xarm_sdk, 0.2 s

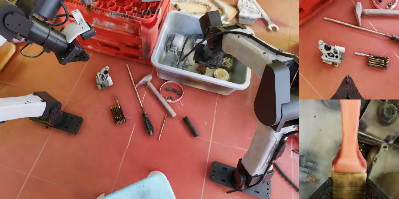R 397 -130 80, 33 3 -94, 5 -100 -1, 34. L 174 244 229, 29 -39 -87, -63 -76 14, 0. Camera -113 -59 728, 39 12 -91, 31 -95 1
right.set_servo_cartesian([396.8, -130.0, 80.5, -179.2, -19.2, 2.3])
right.set_gripper_position(308)
left.set_servo_cartesian([174.4, 244.4, 229.4, 171.2, -27.8, -35.4])
left.set_gripper_position(0)

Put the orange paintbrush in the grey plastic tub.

right.set_servo_cartesian([398.1, -135.3, 58.2, -180.7, -18.6, 2.3])
right.set_gripper_position(0)
left.set_servo_cartesian([174.6, 244.5, 229.5, 171.2, -27.8, -35.4])
